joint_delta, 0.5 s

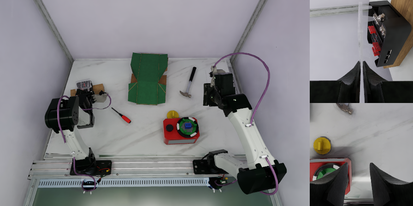R joints 10 60 64 -50 7 7, 270 -275 234, 69 0 -72, 1 -100 1, 40. L joints 8 108 26 72 -7 89, 418 420 103, 95 26 -17, -17 -4 -98, 5. Camera -184 -6 960, 51 -1 -86, -1 -100 0

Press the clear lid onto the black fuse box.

R500500500500500500501 L505501507488516500495
